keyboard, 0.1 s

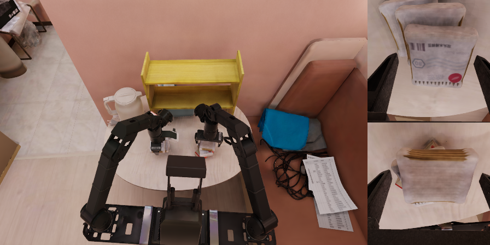R 103 943 525, 0 100 0, 99 0 -15, 100. L -148 951 524, -3 99 10, 1 10 -100, 87. Camera 1010, -1 82 57, 100 2 0

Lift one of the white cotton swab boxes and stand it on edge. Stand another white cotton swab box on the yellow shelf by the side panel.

L> d1 r1 w1 x1
